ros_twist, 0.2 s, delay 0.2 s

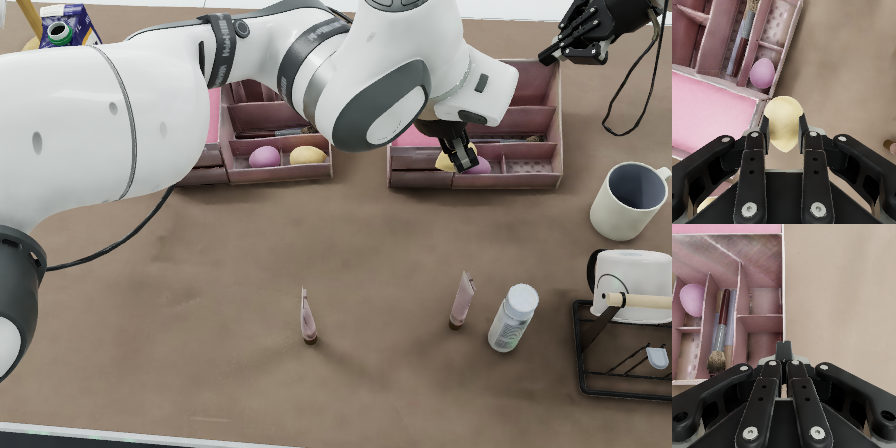R 740 -228 118, -4 64 -77, 100 6 0, 3. L 530 -87 145, 18 -26 -95, -92 -39 -6, 29. Camera -5 -3 863, 50 8 -86, 9 -99 -4

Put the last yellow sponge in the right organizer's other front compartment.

right_twist: {linear: {x: 0.000, y: 0.000, z: 0.000}, angular: {x: 0.00, y: 0.00, z: 0.00}}
right_gripper: {position: 0.000}
left_twist: {linear: {x: 0.049, y: -0.080, z: -0.013}, angular: {x: -0.07, y: -0.04, z: -0.12}}
left_gripper: {position: 0.000}
